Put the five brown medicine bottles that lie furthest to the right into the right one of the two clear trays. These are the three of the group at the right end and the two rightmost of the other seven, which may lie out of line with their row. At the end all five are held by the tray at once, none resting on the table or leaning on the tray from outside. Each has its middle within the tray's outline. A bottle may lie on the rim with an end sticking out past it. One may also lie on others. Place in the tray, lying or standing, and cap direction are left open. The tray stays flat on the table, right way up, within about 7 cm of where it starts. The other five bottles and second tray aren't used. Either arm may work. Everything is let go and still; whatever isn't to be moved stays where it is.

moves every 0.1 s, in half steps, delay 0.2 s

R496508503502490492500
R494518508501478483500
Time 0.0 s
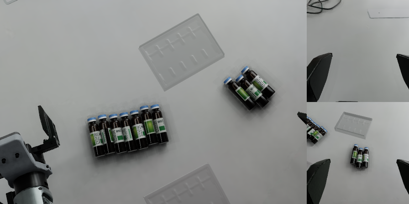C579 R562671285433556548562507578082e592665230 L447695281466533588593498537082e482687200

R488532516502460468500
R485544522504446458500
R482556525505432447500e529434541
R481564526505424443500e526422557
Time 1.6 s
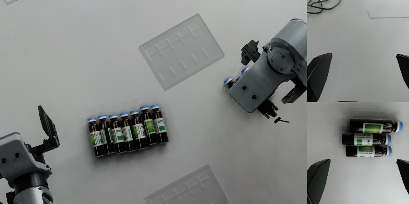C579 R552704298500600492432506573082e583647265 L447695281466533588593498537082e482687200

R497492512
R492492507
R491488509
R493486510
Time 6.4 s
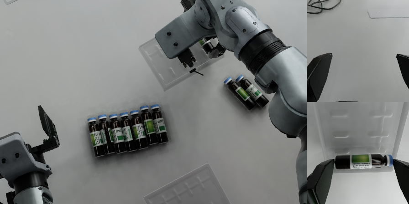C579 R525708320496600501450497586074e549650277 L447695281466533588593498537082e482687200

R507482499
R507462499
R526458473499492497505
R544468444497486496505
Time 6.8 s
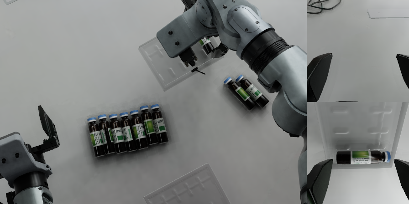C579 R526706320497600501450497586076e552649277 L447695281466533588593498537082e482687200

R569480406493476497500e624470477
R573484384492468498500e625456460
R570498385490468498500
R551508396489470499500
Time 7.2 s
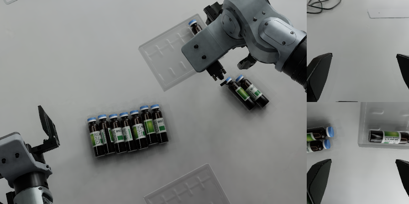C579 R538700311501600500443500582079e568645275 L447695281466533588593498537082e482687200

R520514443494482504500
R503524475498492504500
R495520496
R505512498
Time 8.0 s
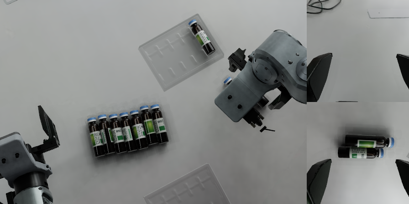C579 R546704295500600495431504573079e581640268 L447695281466533588593498537082e482687200

R505502503
R504500502
hold
hold
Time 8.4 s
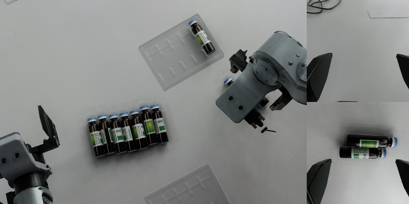C579 R547704295501600495432505573079e581641268 L447695281466533588593498537082e482687200

hold
hold
R501512503500502500500
R500526504500504500500
R500538504
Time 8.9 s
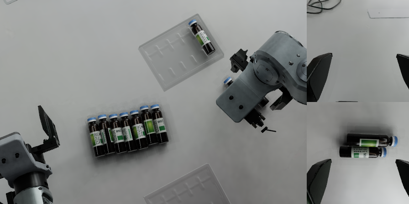C579 R547704295501600495432504573079e581641268 L447695281466533588593498537082e482687200

R502546501
R503536499
R503524499
R501508498498500499475
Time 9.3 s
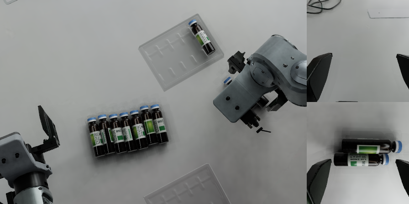C579 R547710296501600495434504575079e580644269 L447695281466533588593498537082e482687200

R499502497498500499475
R500500496497500501487
R499498497497500501487
R497476496497498501487
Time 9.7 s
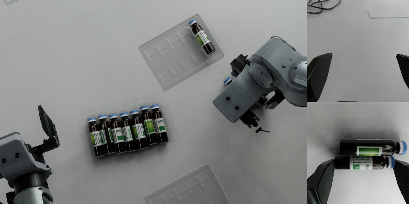C579 R548712296501600496434504575068e580645269 L447695281466533588593498537082e482687200

R499454497
R465452519501506503490
R433462539502512505490
R398476571504520506490
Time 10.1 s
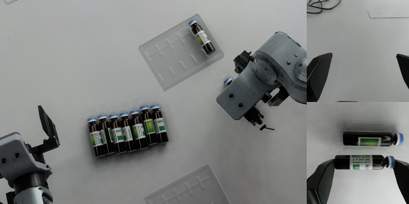C579 R548707297502600496434504575068e579643269 L447695281466533588593498537082e482687200

R392484593505528503490
R405498588506528501490
R433508577505528498490
R472506549504518497490
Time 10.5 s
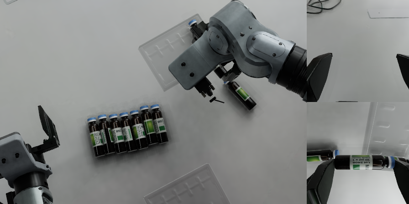C579 R527703309496600498441499581068e564647276 L447695281466533588593498537082e482687200

R494500526504508497490
R506498510
R496496503
R496496503
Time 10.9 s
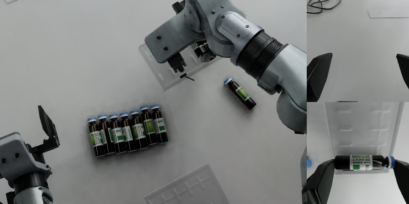C579 R522704316496600500451498587068e551648277 L447695281466533588593498537082e482687200

R496496503
R495496502
R496496500
hold
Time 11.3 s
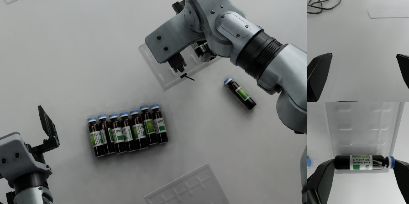C579 R522704317497600500450498587068e551648277 L447695281466533588593498537082e482687200

hold
hold
hold
R503514504500504500490
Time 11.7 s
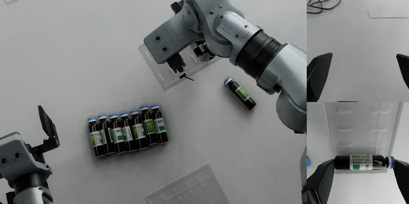C579 R521704316497600501449498586068e551648277 L447695281466533588593498537082e482687200

R507528503500510500490
R507534503500510500490
R508534502499506497490
R506518501499502497514
R507508499499500497507
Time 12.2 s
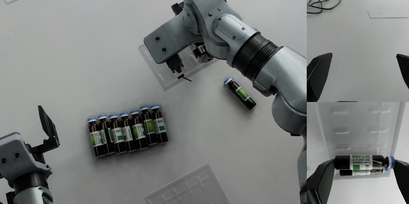C579 R521707317496600502453497588068e550649277 L447695281466533588593498537082e482687200

R505500498
R505500498
R505482498
R505464498
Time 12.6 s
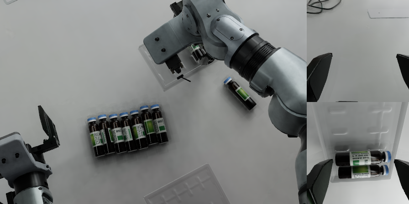C579 R521708317497600502452497588075e549649277 L447695281466533588593498537082e482687200

R524460472496494498505
R542470445494486499505
R564480411492476498500e615468486
R571488388489466499500e618460470
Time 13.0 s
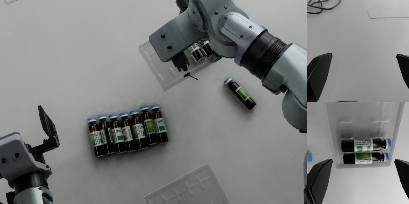C579 R526703316499600502451498587078e555647277 L447695281466533588593498537082e482687200

R569502387487468498500
R551512396487470500500
R520520439492482503500
R502528472494492504500
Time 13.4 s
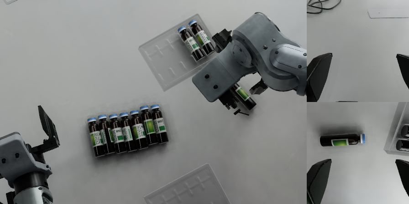C579 R541701300503600498438503579079e574641273 L447695281466533588593498537082e482687200

R495522491
R504514495
R505506498
R505506498
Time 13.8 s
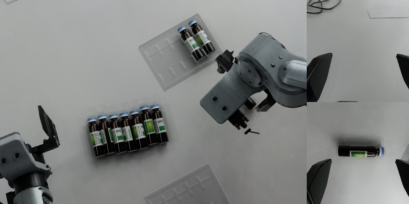C579 R541704295501600495433504574079e578641271 L447695281466533588593498537082e482687200

R504506495
R504506495
R502504496
hold
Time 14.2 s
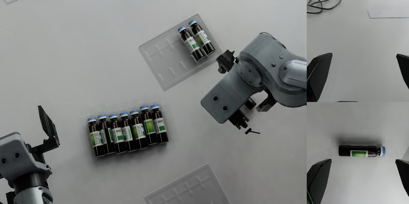C579 R542704295501600495434505575079e578641271 L447695281466533588593498537082e482687200

hold
hold
R499512502502502501500
R496524503502506501500
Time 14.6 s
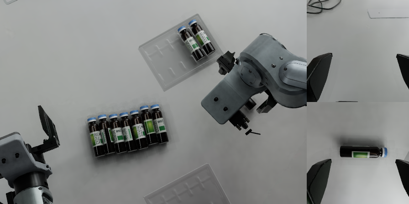C579 R542704294501600494434505575079e578641271 L447695281466533588593498537082e482687200

R498536504
R505542504
R506532505
R505520503
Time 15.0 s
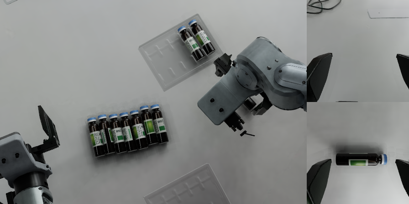C579 R541709294500600494436504577079e577644271 L447695281466533588593498537082e482687200

R504508502501498498476
R503502499499498497476
R503498499501498498486
R502498501501498498487
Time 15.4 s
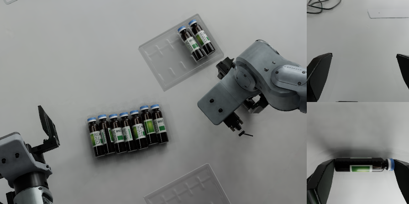C579 R541712295500600495437504577069e576645271 L447695281466533588593498537082e482687200

R502476501501498498487
R502454501501498498487
R471450519502504501490
R440458538503512504490
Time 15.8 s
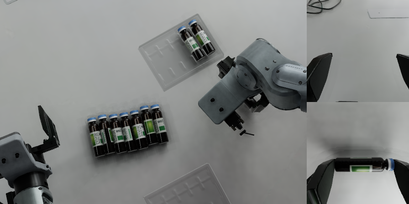C579 R542710295501600495436505577068e575645272 L447695281466533588593498537082e482687200

R408474567505522504490
R399484587507532503490
R410496588508530502490
R435504580508530497490
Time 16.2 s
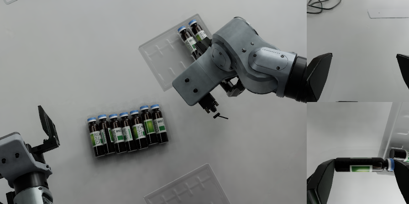C579 R528703302497600496441501581068e566645275 L447695281466533588593498537082e482687200

R475502552506518496490
R502498529504510495490
R511494514504502495490
R501494507
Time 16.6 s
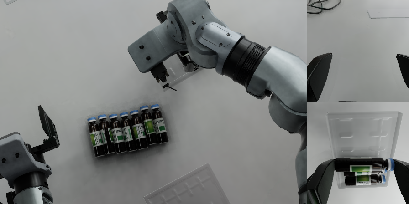C579 R516704313496600499453499588068e548647277 L447695281466533588593498537082e482687200

R499494506
R499492506
R498494504
hold
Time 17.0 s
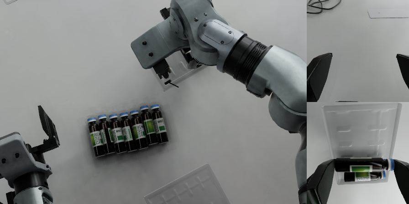C579 R517704314497600500454498589068e548647277 L447695281466533588593498537082e482687200

hold
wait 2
R498514499502496501490
R498528499502492501490
R499534497500492500490
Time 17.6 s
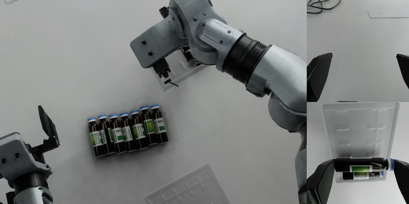C579 R517704314498600501453498588068e548647277 L447695281466533588593498537082e482687200

R503534499
R504518500500500500514
R504506500500502500507
hold
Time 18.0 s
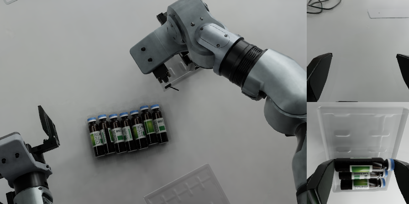C579 R516708314497600501449498586070e547649277 L447695281466533588593498537082e482687200

R503500499
R501480498
R503462499
R492460474496504505505
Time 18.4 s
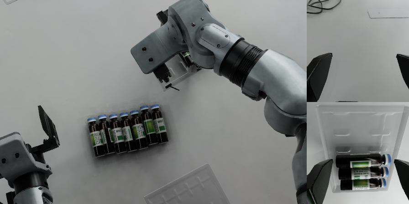C579 R516708314497600502450497586076e547649277 L447695281466533588593498537082e482687200

R483468448490510511505
R471480411487518518500
R464488385483526523500e531502499
R458492374481528526500e521514497
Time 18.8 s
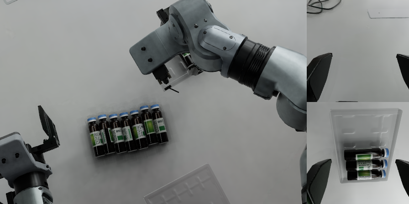C579 R515702310495600501453497588079e551647278 L447695281466533588593498537082e482687200

R464496370477530525500
R472500391482526520500
R474498415488522516500
R486512454493512510500
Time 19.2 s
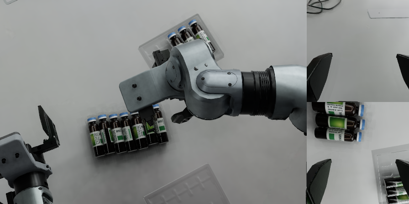C579 R509702288481598492468502595079e555650277 L447695281466533588593498537082e482687200

R496524480496506505500
R499518497
R496508498
R499504497
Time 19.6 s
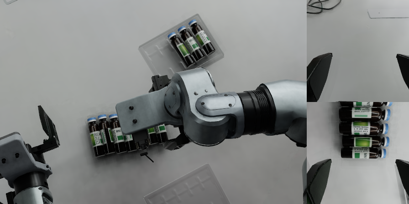C579 R507704280476596489475505597079e554655275 L447695281466533588593498537082e482687200

R499504497
R499504497
hold
hold
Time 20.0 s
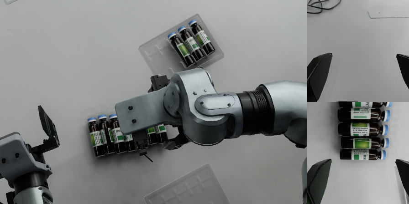C579 R507705280476596489475505597079e554656275 L447695281466533588593498537082e482687200

hold
hold
hold
R497510501500502500500
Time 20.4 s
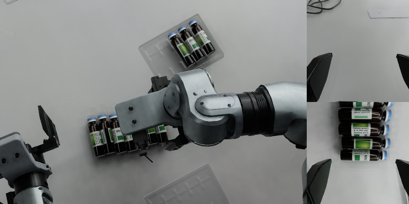C579 R507705280476596489475505597079e554656274 L447695281466533588593498537082e482687200

R494522504500504500500
R496534505
R499542506
R502532505
R501522503
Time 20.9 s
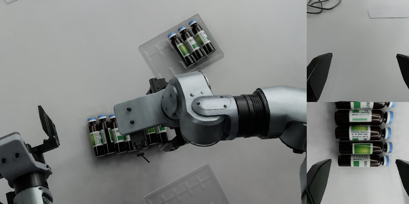C579 R506709280475596489477505597079e553659273 L447695281466533588593498537082e482687200

R502508501502500501475
R503502499500500500475
R503498499500500500487
R503496499501500498487
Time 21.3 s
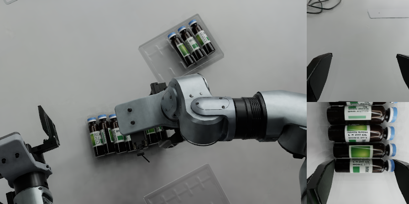C579 R506713280475596489477505597069e554660272 L447695281466533588593498537082e482687200

R501474498500500500487
R500454500
R507452532503490493490
R516462561505480485490
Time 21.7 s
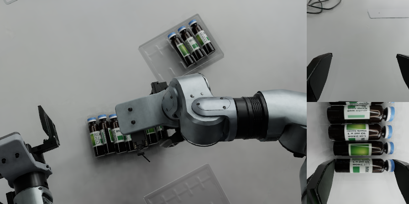C579 R506710281475596491478503597068e554659273 L447695281466533588593498537082e482687200

R527482601510468474490
R532494624512460466490
R534506625514464467490
R535510612514470471490
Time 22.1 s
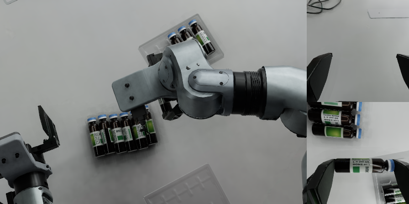C579 R507703294484598493464501593068e551649277 L447695281466533588593498537082e482687200

R528510566509482482490
R521500534504494491490
R512496512
R504496506
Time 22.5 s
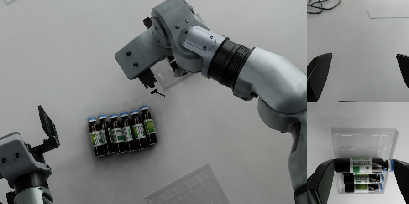C579 R511704310498600498449501586068e544646277 L447695281466533588593498537082e482687200

R504496506
R502494505
R503494504
R503496504
